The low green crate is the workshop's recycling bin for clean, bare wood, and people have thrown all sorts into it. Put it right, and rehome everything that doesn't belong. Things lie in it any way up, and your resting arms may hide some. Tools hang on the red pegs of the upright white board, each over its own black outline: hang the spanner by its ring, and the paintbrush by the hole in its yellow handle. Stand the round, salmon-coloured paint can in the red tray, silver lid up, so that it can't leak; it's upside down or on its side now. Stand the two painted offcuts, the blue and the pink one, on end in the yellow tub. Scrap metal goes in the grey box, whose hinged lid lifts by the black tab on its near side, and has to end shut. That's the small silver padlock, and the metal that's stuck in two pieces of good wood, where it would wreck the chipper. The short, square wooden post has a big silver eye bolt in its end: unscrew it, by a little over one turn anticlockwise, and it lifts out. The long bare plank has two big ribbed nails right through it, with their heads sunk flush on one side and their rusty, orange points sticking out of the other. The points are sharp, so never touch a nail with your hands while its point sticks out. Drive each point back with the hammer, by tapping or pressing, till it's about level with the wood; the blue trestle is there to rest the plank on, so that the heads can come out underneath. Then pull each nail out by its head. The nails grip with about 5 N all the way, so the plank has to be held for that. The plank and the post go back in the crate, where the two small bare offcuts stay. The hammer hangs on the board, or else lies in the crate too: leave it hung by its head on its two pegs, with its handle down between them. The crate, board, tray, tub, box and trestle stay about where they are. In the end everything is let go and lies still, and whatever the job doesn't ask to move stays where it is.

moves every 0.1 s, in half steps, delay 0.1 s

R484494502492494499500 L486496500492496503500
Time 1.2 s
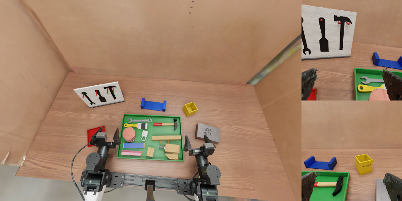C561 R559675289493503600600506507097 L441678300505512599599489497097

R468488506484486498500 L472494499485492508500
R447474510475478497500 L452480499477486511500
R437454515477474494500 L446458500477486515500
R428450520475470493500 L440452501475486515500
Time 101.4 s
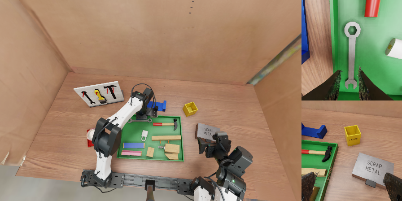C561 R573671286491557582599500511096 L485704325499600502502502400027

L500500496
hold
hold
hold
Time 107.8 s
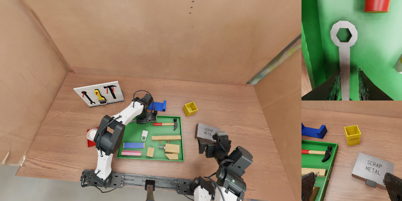C561 R573671286491557582599500511097 L485718323499600500502500400027

L499504508
L499504506
L498504504
L498504502
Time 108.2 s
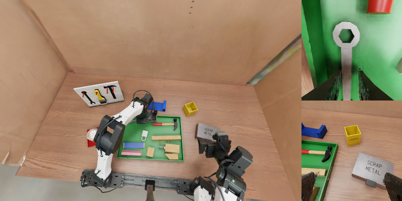C561 R573671286491557582599500511097 L485718323499600501502501400027

L498504502
L498504502
L498504502
L498504502
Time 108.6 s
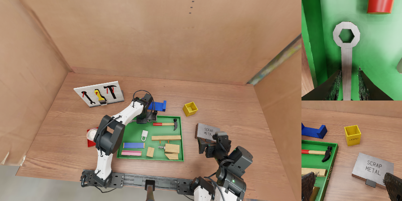C561 R573671286491557582599500511097 L485718323500600501502501400027

L498504500
hold
hold
hold
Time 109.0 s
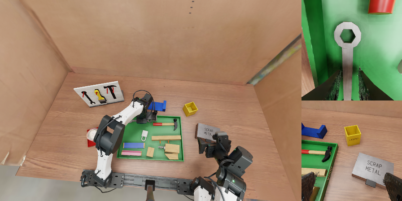C561 R573671286491557582599500511097 L485718324500600501502501400027

hold
hold
hold
L498506500
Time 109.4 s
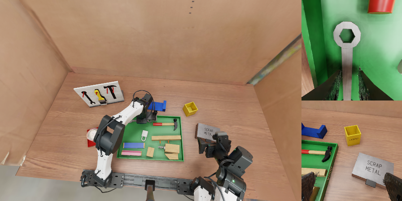C561 R573671286491557582599500511097 L485718323500600501502501400027

L498508500
L498506500
L498504500
hold
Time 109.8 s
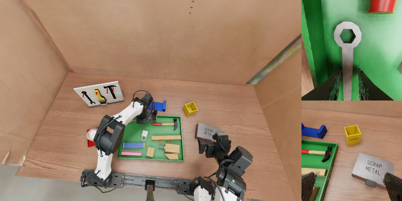C561 R573671286491557582599500511097 L485718324500600501502501400027

hold
hold
hold
hold
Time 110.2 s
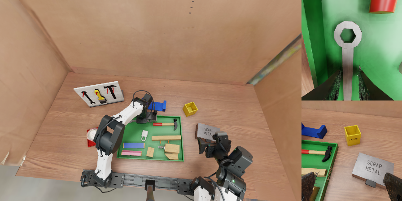C561 R573671286491557582599500511097 L485718324500600501502501400027

hold
hold
hold
hold
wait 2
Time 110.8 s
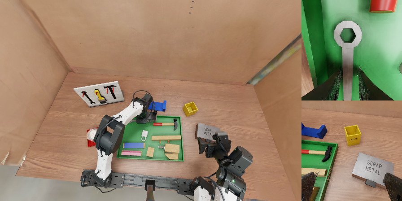C561 R573671286491557582599500511097 L485718324499600501502501400027

hold
hold
hold
hold
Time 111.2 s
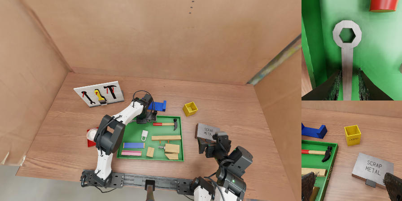C561 R573671286491557582599500511097 L485719324499600501502501400027

hold
hold
L502494502
L502492502
L502492502500500498473
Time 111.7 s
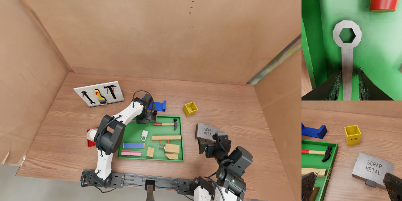C561 R573671286491557582599500511097 L485719324499600501502501400027

L502494502500500498473
L502494500500500498486
L502494502500500498486
L502494502500500498486
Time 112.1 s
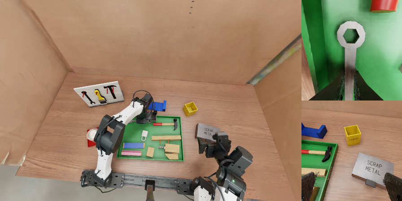C561 R573671286491557582599500511097 L485718324499600501502501400014

L502494502
L502494502
L502494500
L504494502
L506494501
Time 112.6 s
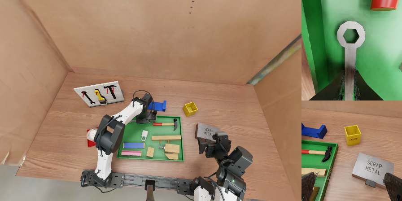C561 R573671286491557582599500511097 L484718324499600501502501400014

L506494501
L506496499
L504496500
L504496500
L504496500
L504496500
L504496500
L504496500
L504496500
L504496500
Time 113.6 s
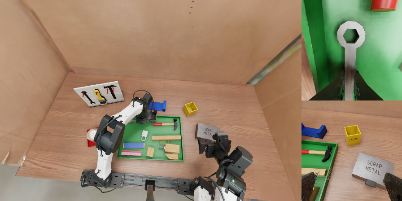C561 R573671286491557582599500511097 L484718324499600501502501400014

L504496500
L502496500
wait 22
L500464502504498502490
L500430504508498501490
L499404510510496499490
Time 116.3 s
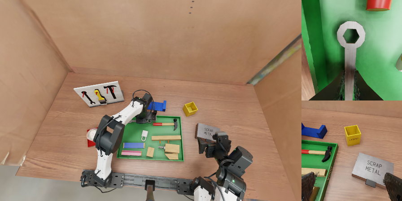C561 R573671286491557582599500511097 L484716323499600499502499400014

L500396514512496497490
L485410506509490495490
L469428495508484495490
L453442495513474489490
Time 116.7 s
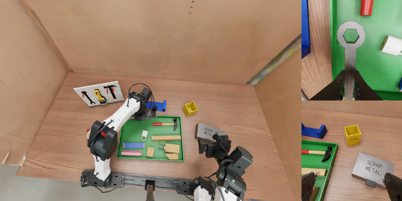C561 R573671286491557582599500511097 L483699323502600504504504400014

L442448500518464484490
L430460490518458482490
L430468482516456480490
L431482474514458480490
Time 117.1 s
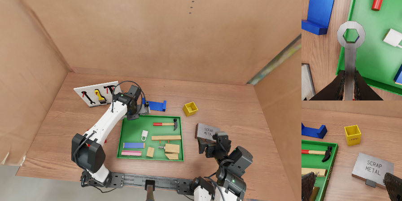C561 R573671286491557582599500511097 L474687323509598519522516404014

L433490473512458481490
L439500477512458479490
L442506482512458479490
L446512486514458478490
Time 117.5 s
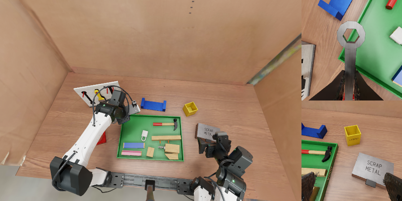C561 R573671286491557582599500511097 L462681320514593534545525414014

L447516490514458478490
L449522498514460478490
L450526504513460476490
L451528510513460476490
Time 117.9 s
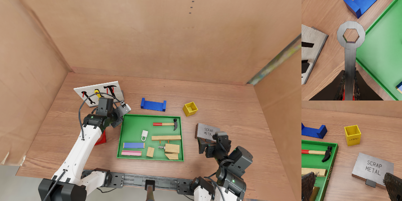C561 R573671286491557582599500511097 L453679320515585550565530430014

L451530511513462476490
L450530518515462474490
L448530520515462474490
L446530522515464474490
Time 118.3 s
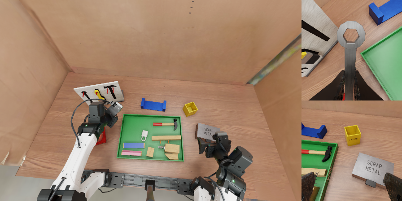C561 R573671286491557582599500511097 L444680324512574566581530450014

L444530522517464474490
L442532523517466474490
L440536521517466474490
L438534519517468474490
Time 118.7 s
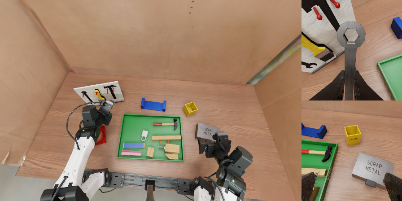C561 R573671286491557582599500511097 L434680330506561579592527472014

L435536515517468472490
L433540511517470472490
L430540508517470472490
L430538500519472472490
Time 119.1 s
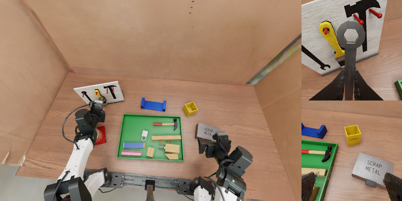C561 R573671286491557582599500511097 L421677335496544590598521494014

L429536496521472472490
L432534487521474472490
L432534481521476472490
L438534485519480474490
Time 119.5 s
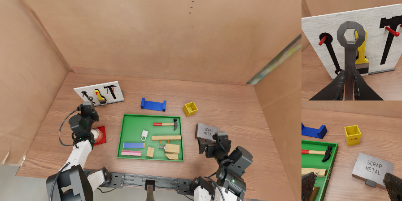C561 R573671286491557582599500511097 L408675335485525596599511512014

L447536490515482476490
L465538512508488481490
L479538527502494486490
L485532532499496490490
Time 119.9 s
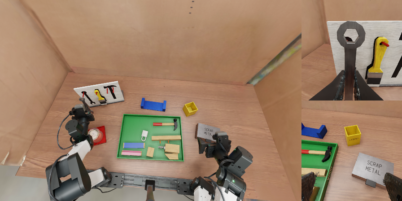C561 R573671286491557582599500511097 L400675335479514597598502521014

L486518536499496494490
L486508534
L491512531
L492522519496496496490
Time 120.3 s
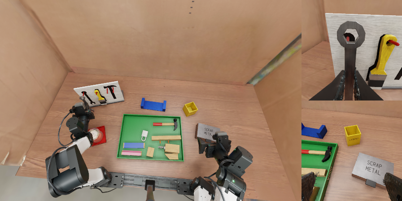C561 R573671286491557582599500511097 L399677339479515597598499521014

L491526511494496497490
L491526507494496497490
L491530505492496497490
L491532505492496497490
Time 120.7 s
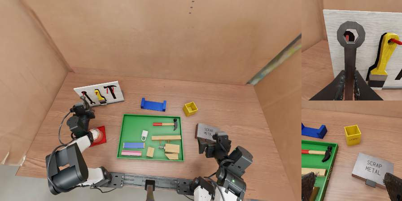C561 R573671286491557582599500511097 L399679340479517596598498521014

L491526507494496499490
L491522507
L491518507
L491518507
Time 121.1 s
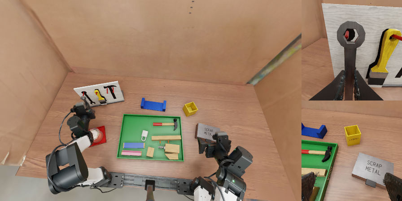C561 R573671286491557582599500511097 L399680340479519596598498521014

L491518507
L491518507
L491518507
L491518507
L492512505
L494502503
L496496502
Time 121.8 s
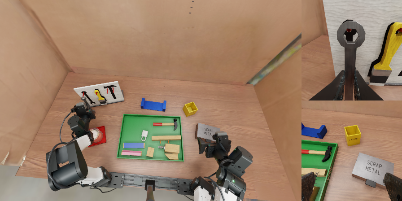C561 R573671286491557582599500511097 L398683340478521595597497523014

L498498502
hold
hold
hold
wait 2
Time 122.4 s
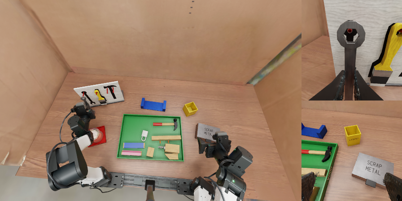C561 R573671286491557582599500511097 L397683340478521595597498523014

hold
hold
L499496506502500500490
L495492511504500502490
L496496515
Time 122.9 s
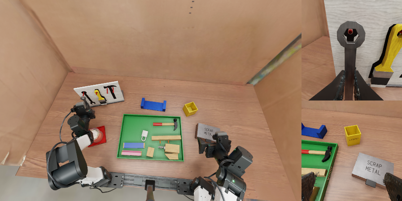C561 R573671286491557582599500511097 L397682341478520595597498523014

L496500515
L497504512
L500504514
L500504514
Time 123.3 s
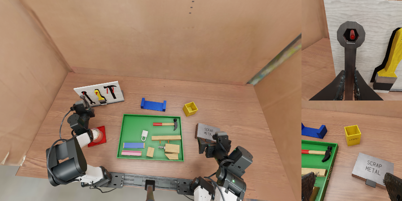C561 R573671286491557582599500511097 L396682343477519596597498524014

L500504514
L500502514
L500502516
L500502516
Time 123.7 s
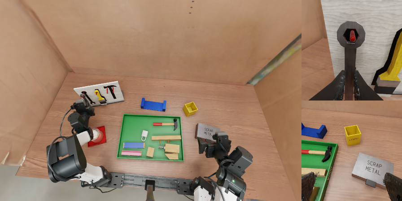C561 R573672286491557582599500511097 L395682346477519596597498523014

L502504514
L501504512
L503504506498500498490
L502502502496502496490
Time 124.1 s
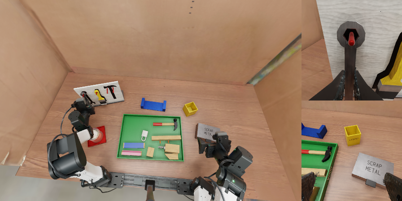C561 R573672286491557582599500511097 L395683348477519596597498523014

hold
L504498500
L502494500
L502494498
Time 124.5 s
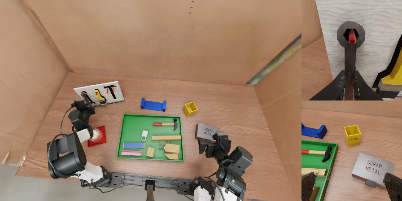C561 R573672286491557582599500511097 L395684348477520595597498524014

L502494498
L502496498
L502496498
L502496498
L502494498
L502496498
L502494498
L502492498
L502492498
L502492498
L502492498
L502492498
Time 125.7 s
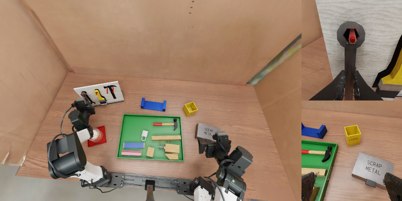C561 R573672286491557582599500511097 L395684348477521595597498524014

L502492500
L502490500
L502490500
L502490500
L502490500
L502490500
L502490500
L502492500
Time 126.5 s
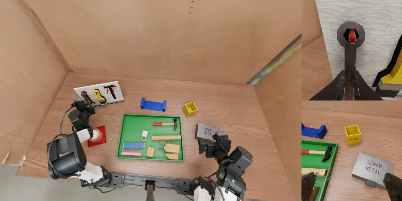C561 R573672286491557582599500511097 L395684348477521595597498524014

L502496500
hold
hold
hold
L500500500502500500530
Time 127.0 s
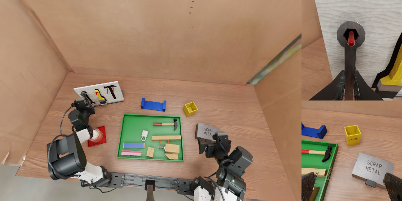C561 R573672286491557582599500511097 L395683348478521595597498523014

L500500500500500500530
L500502500500500500521
L500508498
L500514498
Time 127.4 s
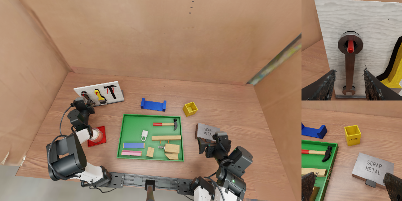C561 R573672286491557582599500511097 L395681349478519596597498523043

L500516498
R506510497499498490500 L501512474496498498500
R510520497498494482500 L503510451494496497500
R517530494498488468492 L512506428491498495500
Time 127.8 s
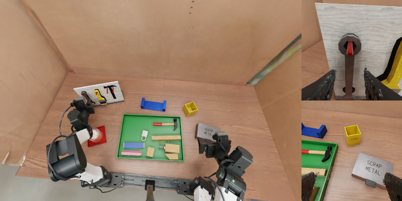C561 R573672286492557582599499511097 L396679348478517596597498523043

R521538492500486460492 L515514416487498493500
R523540491499482452491 L512516426489498495500
R521540490496480450495 L511516438492498497500
R523540489496480448492 L506530459490498497500
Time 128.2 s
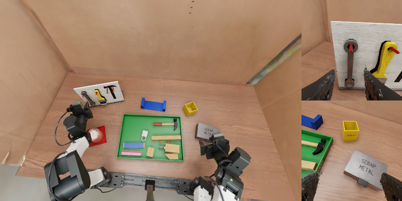C561 R576677285495558581597482519086 L398673337477517596597498523043

R523540487496480446494 L503542473489498495500
R523542487494478446492 L500550484487500495500
R523542485494478446494 L500552484487498493500
R521542486494478446492 L500552486487498495500
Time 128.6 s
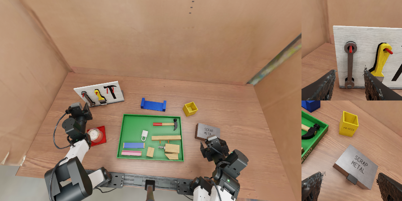C561 R579682284501559581586459528076 L398671335477516596597498523043

R519542486492478447495 L500550486487498495500
R521542486492478447492 L500550486487498495500
R523542485490478447494 L500550486487498495500
R520544484488478449494 L500550486487498495500
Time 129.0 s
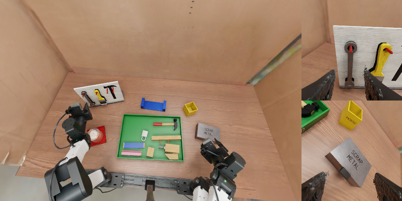C561 R582688282507559580570439538066 L398671335477516596597498523043

R518542484488478449500 L500550486487498495500
R518542482488478449500 L499542490489498495500
R518542482488478447500 L497530494492498497500
R518542484486478449500 L496522496494498499500
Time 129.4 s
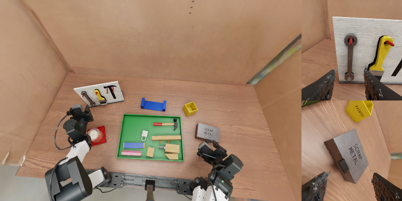C561 R585694280513560579548427548062 L399675334477519596597497524043

R519542486486480449500 L496518496
R515544494485482457500 L496518496
R514544500486486465500 L498518498
R510540503487490477500 L498518498
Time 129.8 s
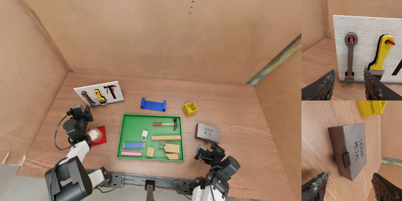C561 R588699280520559578525420554062 L398675333477519595597497524043

R500540504489492487500 L498518498
R497534506491494493500 L498518498
R497532506492496497500 L498518498
R496530504492498499500 L498512498
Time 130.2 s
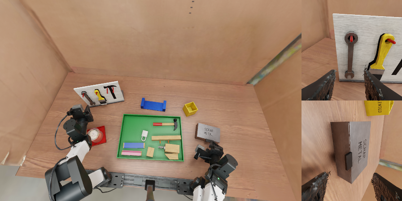C561 R589702282521560578516420557062 L398676333477520595597497524043

R498520500 L498500502500500500500
R498510498498500498500 L501490508502502502500
R500504498 L501490508
R498506498 L501490506
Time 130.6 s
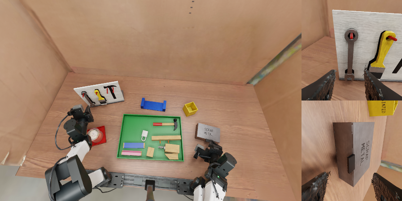C561 R589704282520561577516421559062 L398677333477521595597497524043

R498506498 L501488506
R498506498 L501488506
R498506498 L501488506
R498508498 L501488506
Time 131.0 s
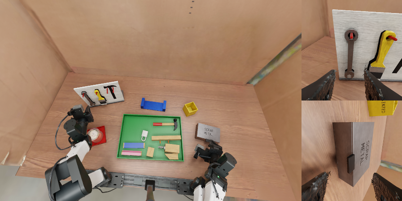C561 R589704282520561577516421559062 L398677333477521595597497524043

R498506498 L501488506
R498506498 L501488506
R498506498 L501488506
R498506498 L499488506
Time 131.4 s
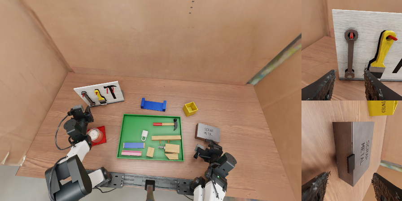C561 R589704282521561577516421559062 L398677333477521595597497524043

R498506498 L501488506
R498506498 L500492504
R498506498 L500494504
R498504498 L500494504
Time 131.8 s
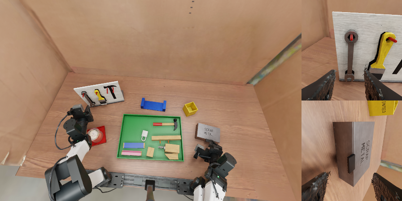C561 R589704282521561577516421559062 L398676334477521595597497524043

R498504498 L500494504
R498504500 L500496504
R498504498 L500496502
R498504498 L502496502
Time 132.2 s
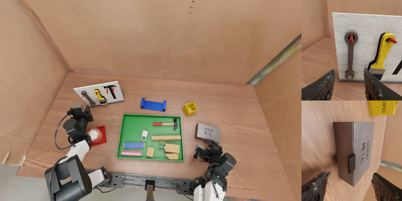C561 R589704282521561577516421559062 L398676334478520595597498523043

R498504498
R498506498
R498506498
R498506498
